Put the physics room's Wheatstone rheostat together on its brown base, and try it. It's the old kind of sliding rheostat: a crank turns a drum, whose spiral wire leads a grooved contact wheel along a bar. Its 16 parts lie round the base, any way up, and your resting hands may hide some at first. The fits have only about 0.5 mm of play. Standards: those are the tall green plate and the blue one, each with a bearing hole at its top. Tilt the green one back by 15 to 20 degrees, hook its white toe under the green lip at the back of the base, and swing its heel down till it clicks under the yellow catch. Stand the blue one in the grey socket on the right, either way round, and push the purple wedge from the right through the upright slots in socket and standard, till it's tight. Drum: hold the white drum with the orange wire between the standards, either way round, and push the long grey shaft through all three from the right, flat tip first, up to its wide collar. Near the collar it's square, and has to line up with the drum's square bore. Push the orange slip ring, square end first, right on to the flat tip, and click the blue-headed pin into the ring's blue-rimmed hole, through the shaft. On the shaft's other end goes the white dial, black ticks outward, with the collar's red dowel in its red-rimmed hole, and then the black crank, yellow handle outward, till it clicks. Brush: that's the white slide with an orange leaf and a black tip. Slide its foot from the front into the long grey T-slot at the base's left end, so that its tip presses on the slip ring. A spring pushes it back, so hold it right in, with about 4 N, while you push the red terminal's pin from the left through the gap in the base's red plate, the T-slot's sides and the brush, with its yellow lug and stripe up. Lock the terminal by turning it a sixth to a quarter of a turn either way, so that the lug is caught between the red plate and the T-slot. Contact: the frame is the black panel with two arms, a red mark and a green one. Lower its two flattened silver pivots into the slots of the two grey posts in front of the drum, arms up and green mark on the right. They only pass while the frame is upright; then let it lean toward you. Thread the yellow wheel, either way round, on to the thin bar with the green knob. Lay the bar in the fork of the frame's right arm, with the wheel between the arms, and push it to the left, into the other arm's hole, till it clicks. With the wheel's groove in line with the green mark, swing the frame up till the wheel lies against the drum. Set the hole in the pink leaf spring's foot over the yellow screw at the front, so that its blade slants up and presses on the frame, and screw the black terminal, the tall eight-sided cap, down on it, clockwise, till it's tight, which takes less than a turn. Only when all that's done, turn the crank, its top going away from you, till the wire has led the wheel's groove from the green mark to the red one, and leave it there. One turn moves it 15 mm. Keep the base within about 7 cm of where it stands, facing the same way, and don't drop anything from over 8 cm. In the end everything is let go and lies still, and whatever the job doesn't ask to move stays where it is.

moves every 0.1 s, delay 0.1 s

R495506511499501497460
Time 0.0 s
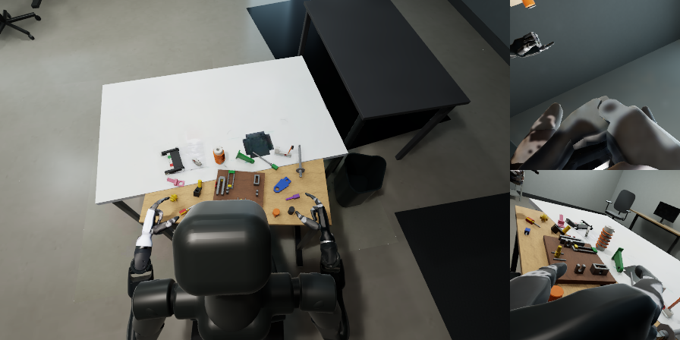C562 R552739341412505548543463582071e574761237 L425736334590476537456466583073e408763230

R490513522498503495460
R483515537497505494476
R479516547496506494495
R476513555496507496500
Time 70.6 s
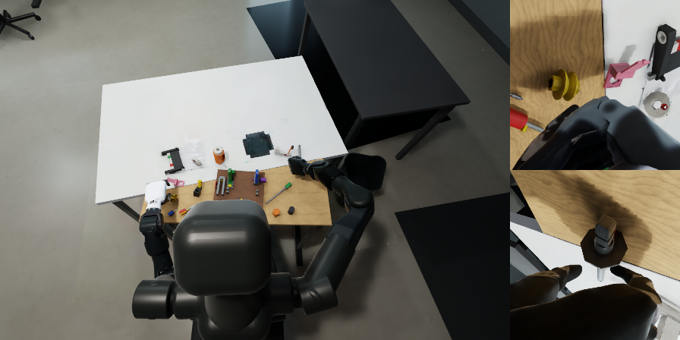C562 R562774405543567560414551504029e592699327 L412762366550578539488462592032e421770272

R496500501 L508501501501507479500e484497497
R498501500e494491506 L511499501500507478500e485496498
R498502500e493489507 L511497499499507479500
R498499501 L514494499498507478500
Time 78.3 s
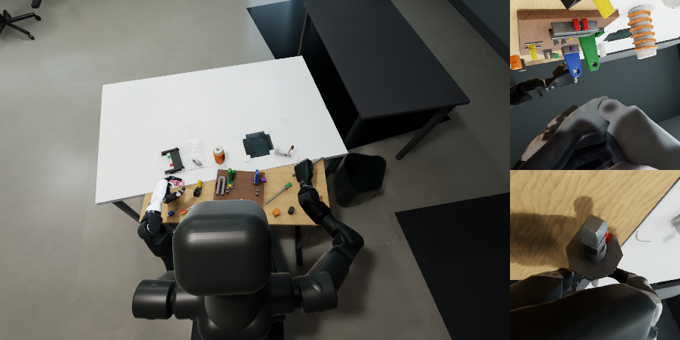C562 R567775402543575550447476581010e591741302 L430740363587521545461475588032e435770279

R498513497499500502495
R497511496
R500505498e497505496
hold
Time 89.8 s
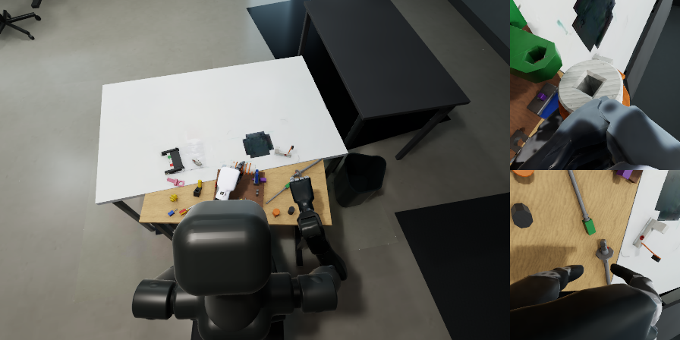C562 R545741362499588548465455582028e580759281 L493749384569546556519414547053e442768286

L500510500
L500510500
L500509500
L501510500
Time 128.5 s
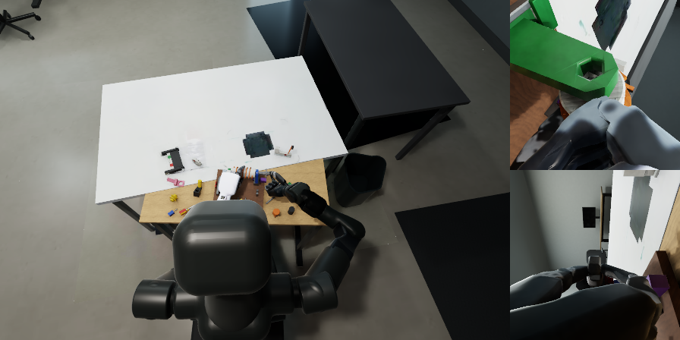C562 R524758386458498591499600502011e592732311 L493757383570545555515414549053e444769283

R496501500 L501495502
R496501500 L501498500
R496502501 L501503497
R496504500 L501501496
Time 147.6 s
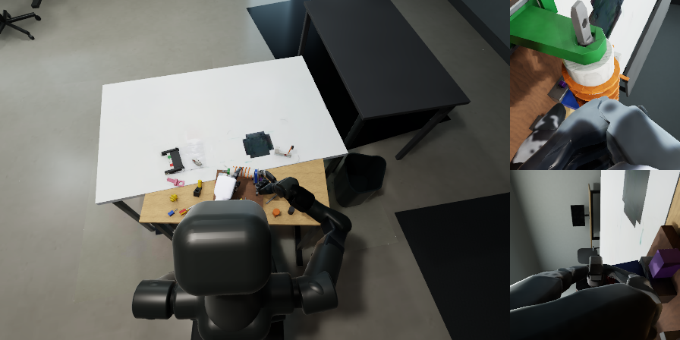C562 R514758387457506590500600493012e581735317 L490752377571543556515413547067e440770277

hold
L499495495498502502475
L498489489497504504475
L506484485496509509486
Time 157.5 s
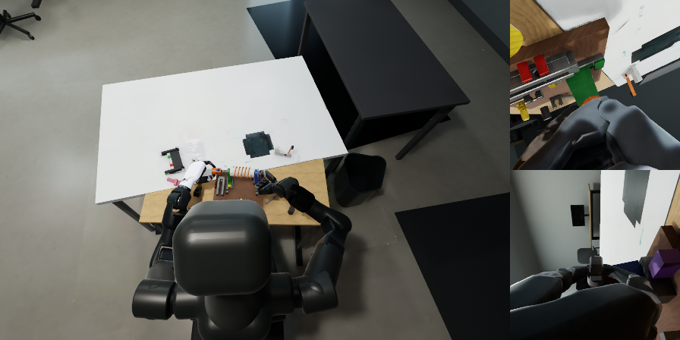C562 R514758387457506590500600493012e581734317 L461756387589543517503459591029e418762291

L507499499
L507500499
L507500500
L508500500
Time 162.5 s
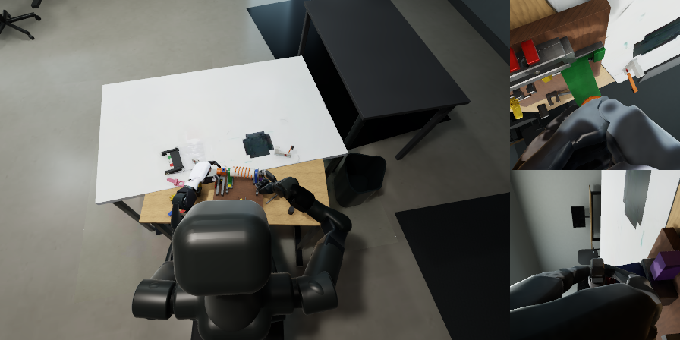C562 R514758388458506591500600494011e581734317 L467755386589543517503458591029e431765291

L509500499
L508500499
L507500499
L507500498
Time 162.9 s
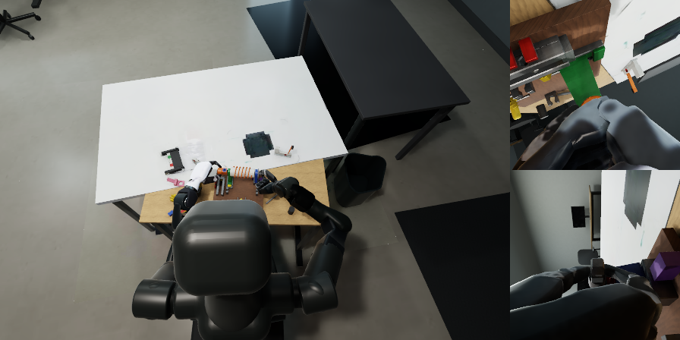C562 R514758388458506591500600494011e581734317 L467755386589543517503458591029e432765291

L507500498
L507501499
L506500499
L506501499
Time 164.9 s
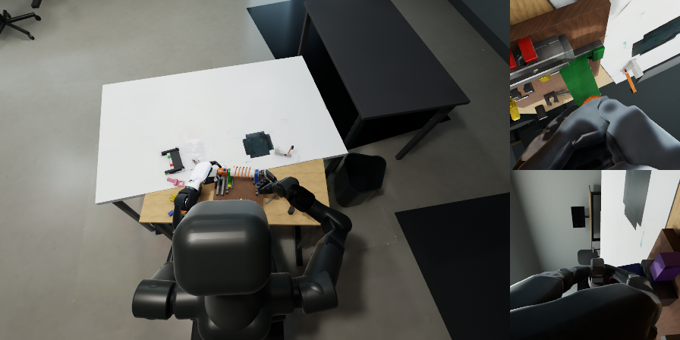C562 R514758388458506591500600494011e581734317 L467755386589543518502458591029e432765290

L506497499
L506497497
L506497495
L506500495
L506502495
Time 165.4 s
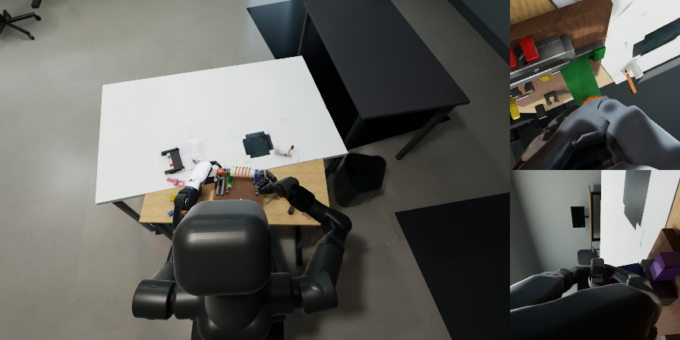C562 R514758388458506591500600494011e581734317 L467755386588543518501459591029e432765290

L506503497
L506504499
L506503501
L507501502
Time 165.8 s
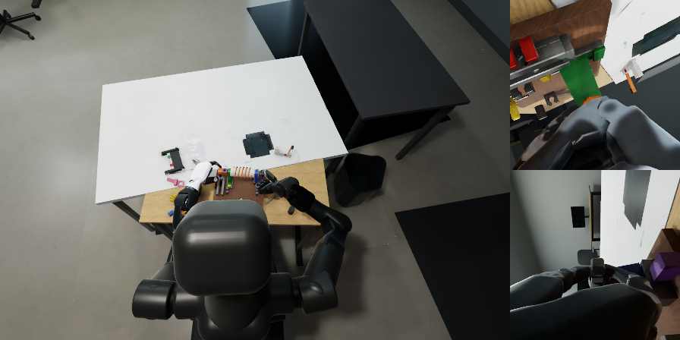C562 R514758388458506591500600494011e581734317 L467755386588543519502457590029e432766290

L506500500
L506499498
L506500498
L506500498
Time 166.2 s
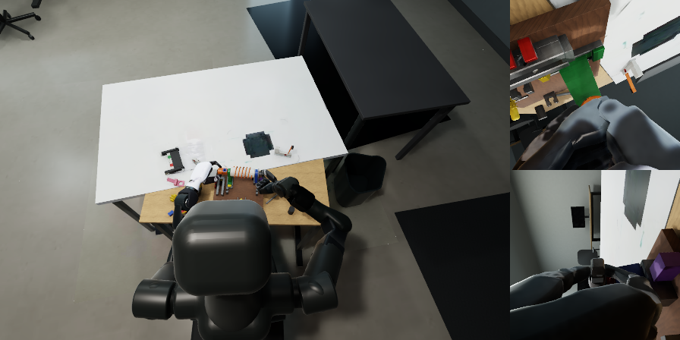C562 R514758388458506591500600494011e581734317 L467755386589543518502458591029e432766290

L506500498
L506500498
L506500498
L506500498
L506500498
L506500498
L506500498
L506500498
L507500497499500498490
L508501496499497497490
L508501497499498497490
L508500497
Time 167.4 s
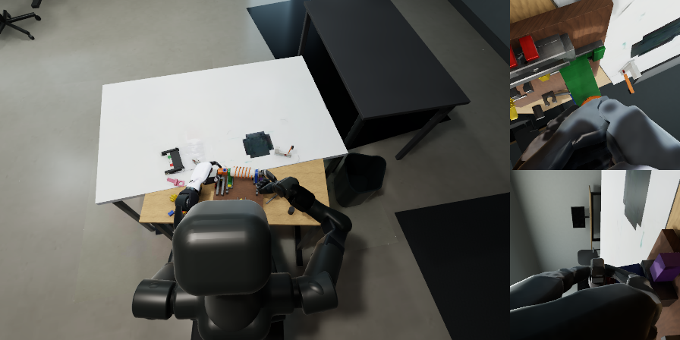C562 R514758388458506591500600494011e581734317 L467755386588542521499458591029e433766290

R498500499 L507498499500506502490
R498500499 L507497501500511505490
R498500499 L507498501500510505490
L505499500501505503490
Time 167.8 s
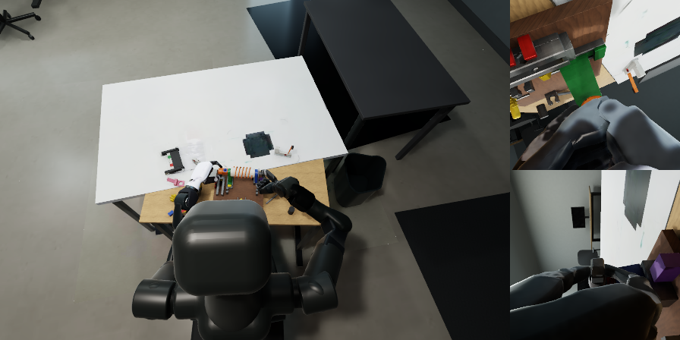C562 R514758388458506591500600494011e581734317 L468755386588544516504459591029e432765291

L505500498500502496490
L505502497500501492490
L506501498500501493490
L506501498500501497490
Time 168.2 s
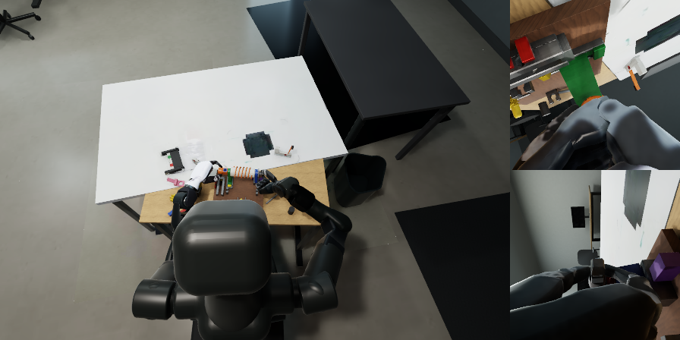C562 R514758388458506591500600494011e581734317 L468756386590540515504458591029e431765291

L506499497500498504490
L507497496500495509490
L508498496500497506490
L507499497
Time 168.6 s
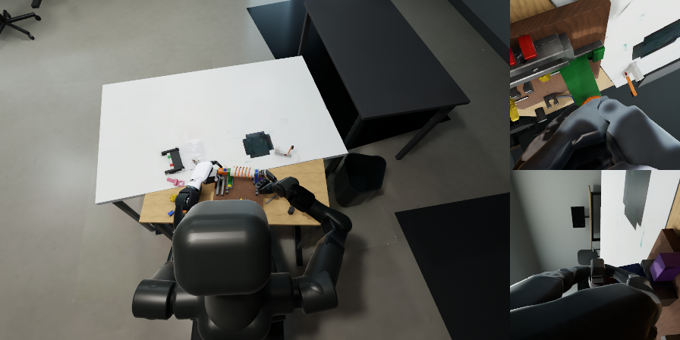C562 R514758388458506591500600494011e581734317 L468755386586547520502459591029e433765291

L506501498500503497490
L506501498500504494490
L506500498500504495490
L506500498500503499490
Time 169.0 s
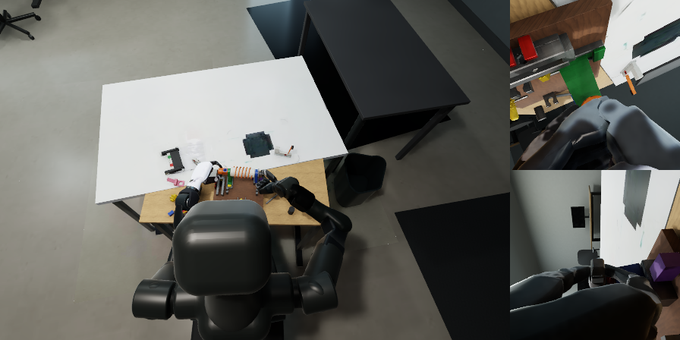C562 R514758388458506591500600494011e581734317 L468755386588543519501458591029e433765290

L506499498
L506499498
L506499498
L506499498
L506499498
L506499498
L504500499500501500528
L502500500500500500528
L502501498500500500519
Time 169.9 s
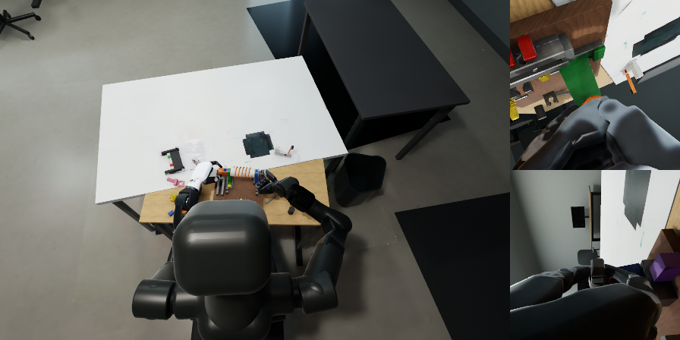C562 R514758388458506591500600494011e581734317 L469756386588543518502458591037e433765290

L496501499500499500506
L490496499
L486490499
L480483498
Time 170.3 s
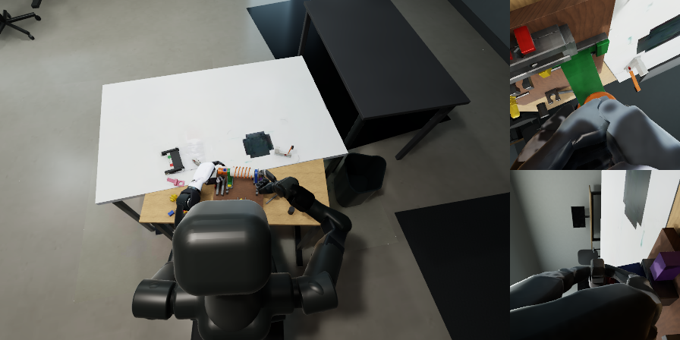C562 R514758388458506591500600494011e581734317 L470754384589543515504459591046e432765290

L473478499
L459480496499494500500
L448483493498489499500
L437496485496484498500
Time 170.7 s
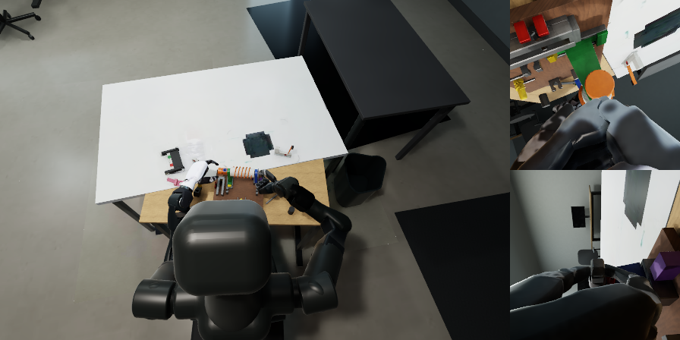C562 R514758388458506591500600494011e581734317 L459747383589542520498461592046e429766289

L433509477493481498500e497511473
L433520470490480498500e505513468
L437522467490479496500
L444525462490480496500
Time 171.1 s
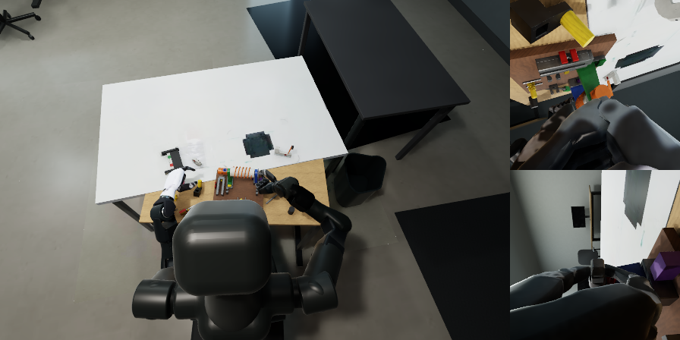C562 R514758388458506591500600494011e581734317 L438750375584542535477469592046e427768282

L444527459489480497500
L447528454488480497500e514509468
L450527452488481498500e520508471
L460525453490481497500
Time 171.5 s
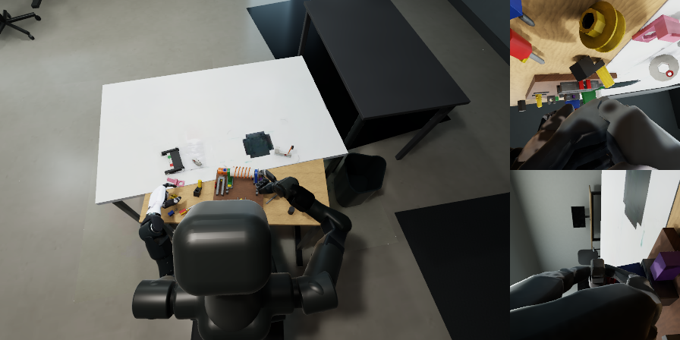C562 R514758388458506591500600494010e581734317 L417760357574545550450486586046e429772269

L466525454490483497500
L473524461491486497500
L479522468492488498500e524502488
L489519480495492499500e531501500
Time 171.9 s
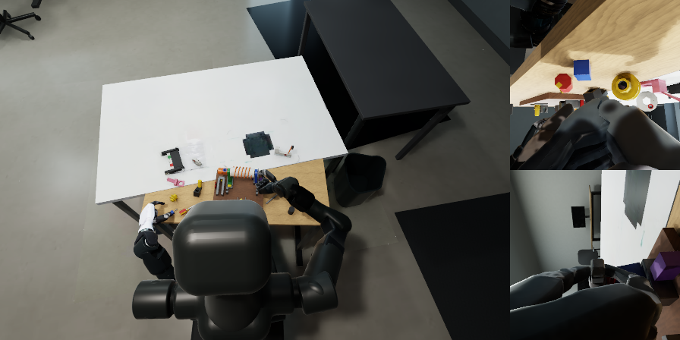C562 R514758388458506591500600494010e581734317 L407769343566549557436497577046e436773261

L499516491498494498500
L502509498499497498500
L498504498
L495501498
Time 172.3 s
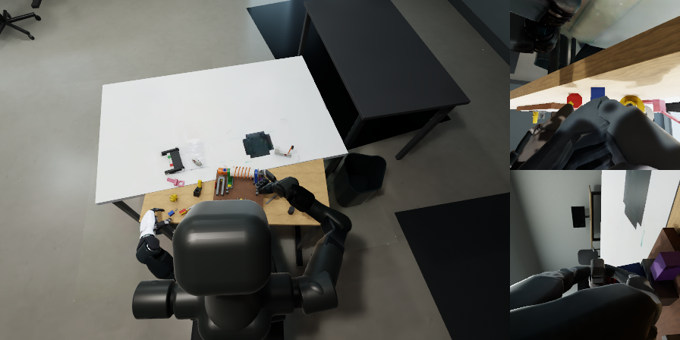C562 R514758388458506591500600494010e581734317 L408772341565548559433500574046e443773261

L494500499e502500502
L494500499
L495500499
L497500499
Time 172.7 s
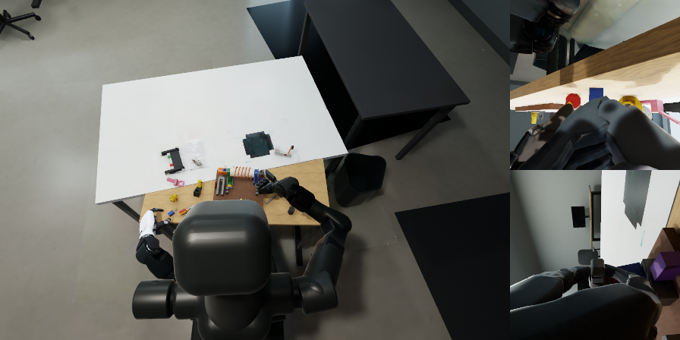C562 R514758388458506591500600494010e581734317 L407772341564549559432499574046e443773261

L497500499
hold
hold
hold
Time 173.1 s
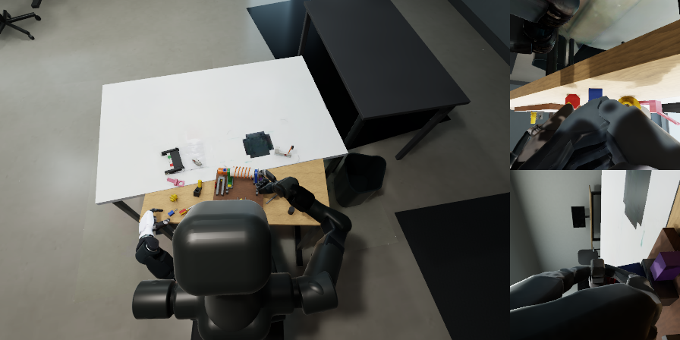C562 R514758388458506591500600494010e581734317 L407772341564549560432500573046e443773261

hold
L502502502500500501480
L503505503500501501480
L504504503500502500489
L505504504e509499506
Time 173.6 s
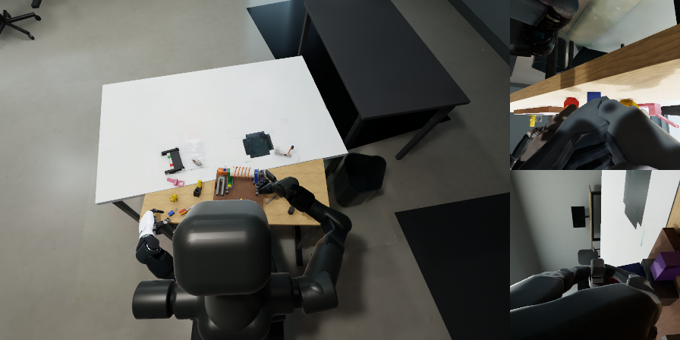C562 R514758388458506591500600494010e581734317 L407774341564550559432500574033e444773262

L505504504501502500500e510499506
L505503505
L505503504
L505503504501501500500
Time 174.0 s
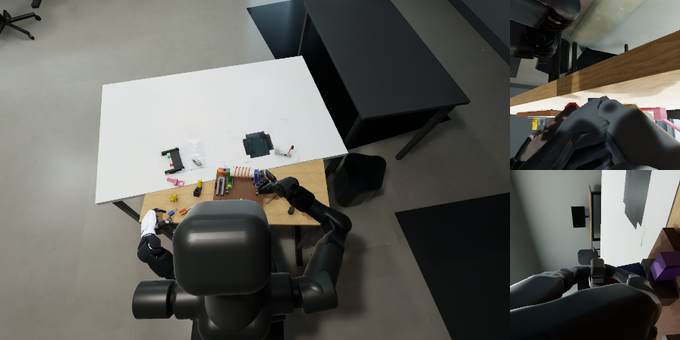C562 R514758388458506591500600494010e581734317 L408775342565550558434499575033e446773263

L505503504
L505504504
L506504504
L506504503
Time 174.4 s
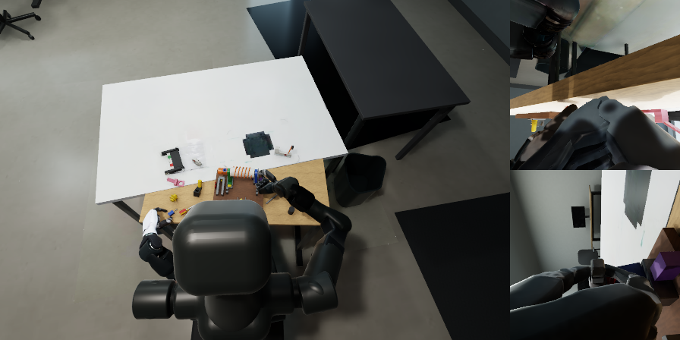C562 R514758388458506591500600494010e581734317 L409777343565550557434499575033e447773263

L505504503
L506505503
L506505502
L500500500500500500500
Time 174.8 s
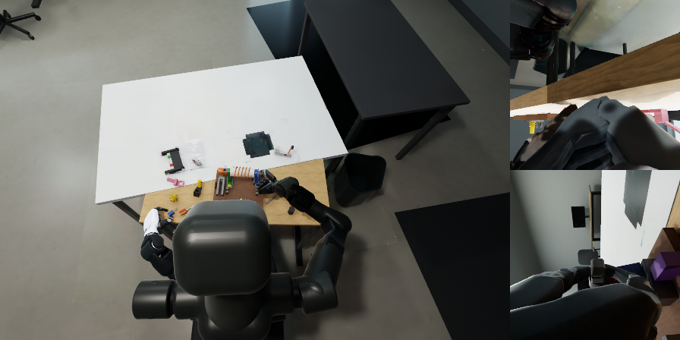C562 R514758388458506591500600494010e581734317 L410777344564550559434497575033e448773263

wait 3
L504502501500501498500
L507503502499501497500
L507503502499502497500
L505502502
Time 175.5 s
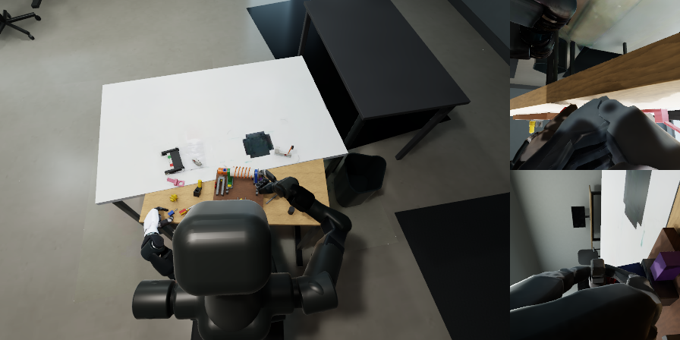C562 R514758388458506591500600494010e581734317 L410777344565549558434498575032e448772263

L504502501
L504502501
L504502501
L504502501
L504502501
L504502501
L503502501
L503502501
L503502501500500499471
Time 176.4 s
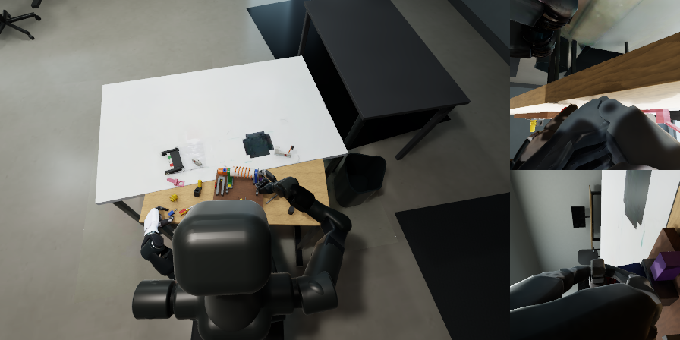C562 R514758388458506591500600494010e581734317 L410777345565549558434498575032e448772263

L503502500500500500471
L500501500500500500492
L498500499500499500492
L498499499500499501492
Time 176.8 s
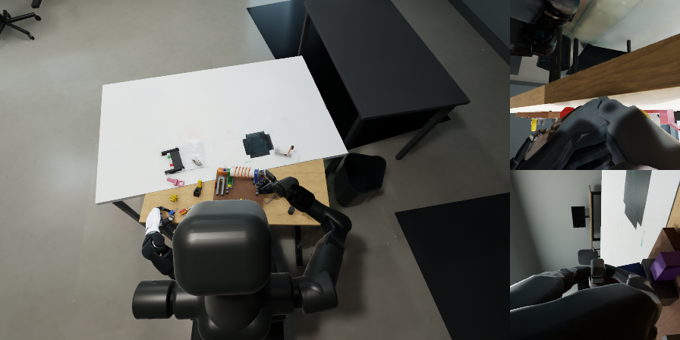C562 R514758388458506591500600494010e581734317 L412777345566548557435499576014e449772264

L498499499
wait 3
L499490500
L499481500
L501469507502503501492
L502459515504505503492
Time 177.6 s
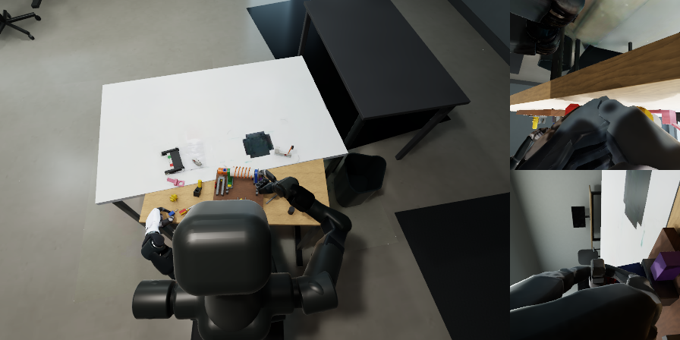C562 R514758388458506591500600494010e581734317 L413774344567549556436502576014e447772267

L508452530506511508492
L515447542508517512492
L521449547508520515492
L522453545507520517492e471485545
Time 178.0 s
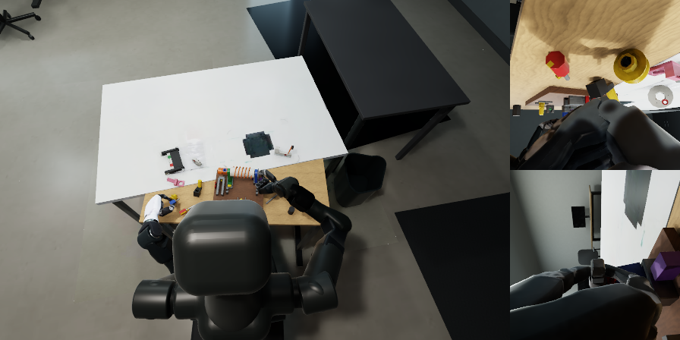C562 R514758388458506591500600494010e581734317 L418758356570554546452490587014e439770279

L525461540505520518492
L524467535504519520492
L523475530502517522492
L523480527501516523492
